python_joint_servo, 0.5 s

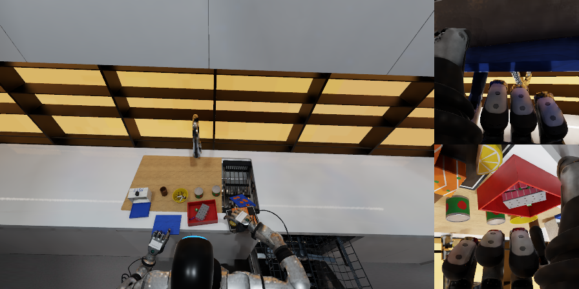R joints 0 -93 14 -18 -1 -33 -3, 242 -124 119, -1 54 -84, -74 -57 -36, 57, tips -11 -60 143, -10 -133 145, 3 -82 91, 19 -84 92, 32 -91 84. L joints 13 55 -37 12 57 10 81, 237 187 2, 79 -44 -43, 38 -20 90, 31, tips -4 80 139, -3 125 140, 6 89 85, 19 95 85, 32 100 78. Camera -66 -42 963, 71 -1 -71, 1 -100 3
right.servo_j([-0.006, -1.623, 0.239, -0.306, -0.009, -0.571, -0.050])
right.gripper.move(0.057)
right.move_thumb(-0.011, -0.060, 0.143)
right.move_index(-0.010, -0.133, 0.145)
right.move_middle(0.003, -0.082, 0.091)
right.move_ring(0.019, -0.084, 0.092)
right.move_little(0.032, -0.091, 0.084)
left.servo_j([0.220, 0.965, -0.643, 0.203, 0.986, 0.169, 1.422])
left.gripper.move(0.031)
left.move_thumb(-0.004, 0.080, 0.139)
left.move_index(-0.003, 0.125, 0.140)
left.move_middle(0.006, 0.089, 0.085)
left.move_ring(0.019, 0.095, 0.085)
left.move_little(0.032, 0.100, 0.078)

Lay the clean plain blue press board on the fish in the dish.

right.gripper.move(0.059)
right.move_thumb(-0.011, -0.061, 0.143)
right.move_index(-0.010, -0.132, 0.145)
right.move_little(0.032, -0.091, 0.085)
left.servo_j([0.263, 1.006, -0.597, 0.107, 0.983, 0.179, 1.374])
left.gripper.move(0.000)
left.move_thumb(0.000, 0.091, 0.134)
left.move_index(0.000, 0.115, 0.136)
left.move_ring(0.019, 0.095, 0.084)
